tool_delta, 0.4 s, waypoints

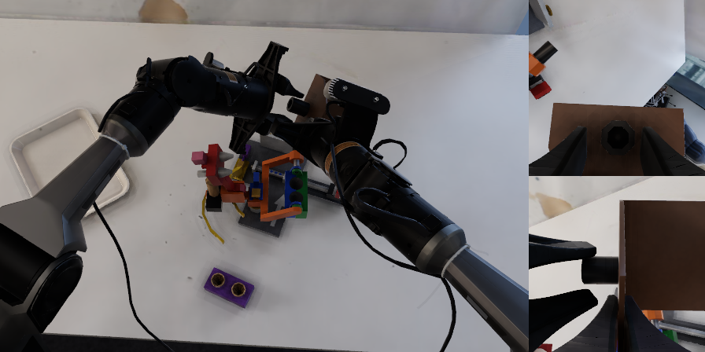R 62 618 373, -23 62 75, 89 44 -9, 3. L 25 622 413, 65 70 30, 39 -65 66, 37. Camera 873, -2 90 43, 100 2 0

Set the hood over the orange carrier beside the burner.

R500500500500500500497 L500502511499500501495
